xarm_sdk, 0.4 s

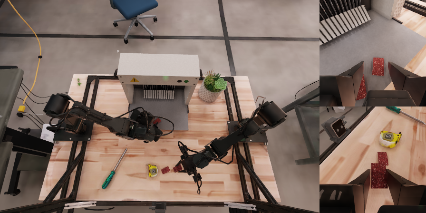R -204 -96 53, -30 70 -64, 92 39 0, 25. L 28 37 116, 57 -51 -64, -67 -74 -1, 42. Camera -257 7 932, 41 0 -91, 1 -100 1
right.set_servo_cartesian([-204.1, -96.0, 52.9, -180.0, -49.9, 112.9])
right.set_gripper_position(267)
left.set_servo_cartesian([27.6, 37.1, 115.9, -179.5, -49.8, -42.8])
left.set_gripper_position(450)

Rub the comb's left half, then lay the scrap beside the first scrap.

right.set_servo_cartesian([-209.1, -98.9, 49.8, -179.9, -50.0, 113.9])
right.set_gripper_position(0)
left.set_servo_cartesian([27.8, 30.9, 115.2, -180.0, -50.2, -42.4])
left.set_gripper_position(454)
